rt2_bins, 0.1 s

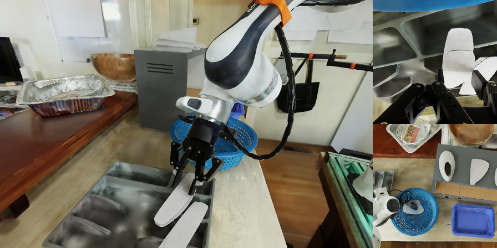R 525 314 79, 10 58 -81, -99 17 -1, 39. Camera 403 608 401, 35 -83 -44, -92 -40 4

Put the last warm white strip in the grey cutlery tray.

0 128 128 128 128 129 129 88
